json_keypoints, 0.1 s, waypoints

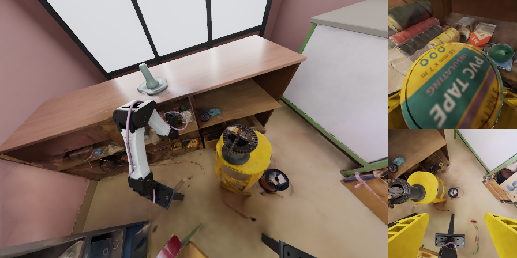R 277 -351 410, 46 2 -89, 2 -100 -1, 94. L 357 492 42, 27 81 -52, 94 -33 -2, 78. Camera 55 5 661, 48 36 -80, 37 -91 -18
{"right": {"points": [221.5, -353.8, 516.2, 275.6, -294.3, 410.4, 278.1, -408.6, 409.2]}, "left": {"points": [324.7, 395.4, 105.0, 403.6, 476.1, 41.2, 311.1, 508.4, 43.0]}}

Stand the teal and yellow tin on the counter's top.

{"left": {"points": [316.4, 392.6, 140.1, 376.0, 480.4, 77.2, 321.8, 499.1, 77.9]}}
